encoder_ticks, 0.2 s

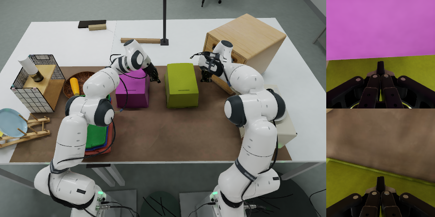R joints 4 26 -3 -94 15 126 73, 708 -309 96, 13 21 -97, -96 -20 -17, 1. L joints -19 49 -10 -60 -24 115 -97, 702 -6 98, -7 -48 -87, 99 -11 -2, 0. Camera -192 -17 1078, 56 -1 -83, -2 -100 0
2089,2348,2017,982,2220,3478,2876,1,1837,2610,1937,1360,1779,3351,940,0

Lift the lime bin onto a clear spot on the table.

2088,2352,2019,990,2232,3473,2866,0,1832,2629,1933,1381,1769,3343,926,1
